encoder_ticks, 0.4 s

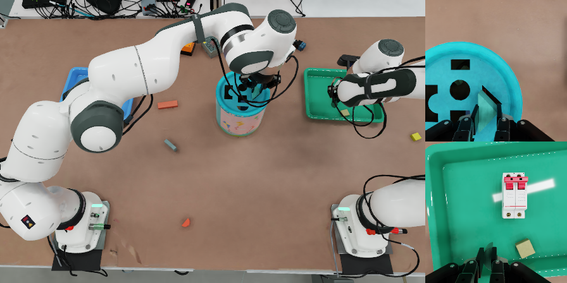R joints 9 2 -4 -151 -1 159 16, 453 -487 87, 11 -1 -99, -16 -99 0, 15. L joints -45 51 -31 -54 31 101 -68, 413 -136 226, 12 1 -99, -5 -100 -1, 27. Camera -98 3 1024, 36 2 -93, 1 -100 -2
2151,2066,2001,329,2033,3860,2229,15,1536,2631,1693,1438,2399,3195,1275,27

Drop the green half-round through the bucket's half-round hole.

2151,2066,2001,329,2033,3860,2229,0,1528,2646,1697,1469,2395,3184,1278,0
